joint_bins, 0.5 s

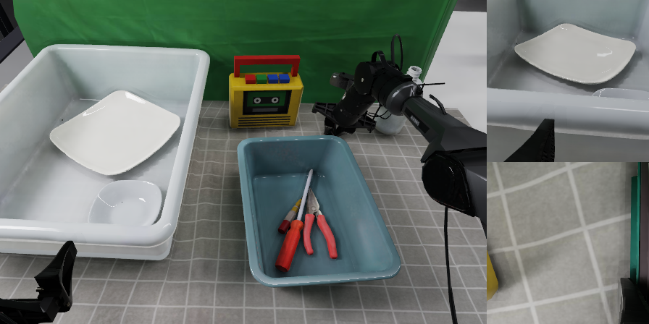R joints 8 150 -137 1 60 25, 589 -197 16, 36 7 -93, -24 -96 -17, 21. L joints 1 2 0 -10 16 7, 182 298 159, 97 1 -24, 2 -100 4, 100. Camera 18 42 516, 67 -2 -74, 0 -100 4

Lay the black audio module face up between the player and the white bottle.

128 124 136 128 121 128 90 128 128 128 128 128 128 255
